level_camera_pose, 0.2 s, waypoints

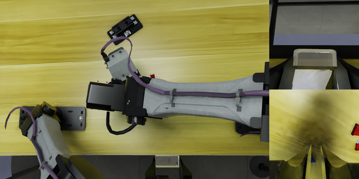R -60 681 71, -16 93 34, 88 -2 47, 16. L 23 712 -122, -1 89 45, -100 -1 0, 66. Camera 697, -10 99 13, 100 10 0
R485670268484593534588498547016 L506678219499589545400499500066

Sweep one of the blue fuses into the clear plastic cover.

R489671261486592537589495546015 L506678220499589546400500499026
